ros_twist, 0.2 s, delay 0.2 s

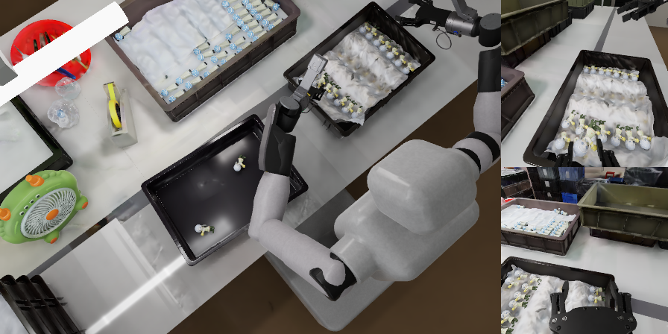R 439 -520 266, 88 22 -43, 24 -97 1, 70. L 459 -187 141, 24 -75 -62, -95 -31 1, 39. Camera 105 368 1387, 21 -16 -96, -62 -78 0

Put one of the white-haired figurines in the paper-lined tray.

right_twist: {linear: {x: 0.000, y: 0.003, z: -0.002}, angular: {x: 0.00, y: 0.00, z: 0.00}}
right_gripper: {position: 0.070}
left_twist: {linear: {x: 0.024, y: -0.100, z: -0.067}, angular: {x: -0.03, y: -0.02, z: -0.07}}
left_gripper: {position: 0.000}
